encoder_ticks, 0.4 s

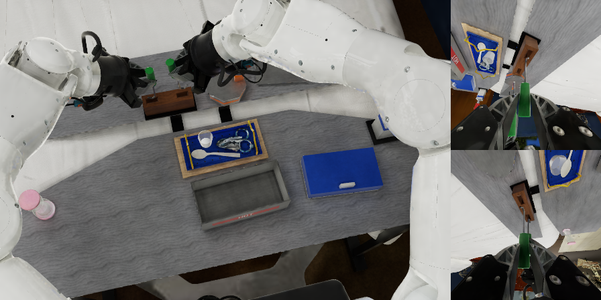R joints 28 -80 -52 -67 -71 -12 -35, 569 63 349, 25 63 -73, -94 35 -2, 18. L joints 153 59 -123 -67 83 -7 46, 576 113 323, 28 -64 -72, 91 41 0, 18. Camera 72 65 1143, 35 -8 -93, -22 -98 0
2361,1136,1453,1280,1244,1914,1652,18,3793,2718,646,1288,2992,1972,2574,18

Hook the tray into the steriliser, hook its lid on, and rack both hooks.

2414,1270,1445,1122,1191,1950,1689,0,3714,2694,644,1187,2984,1934,2533,0
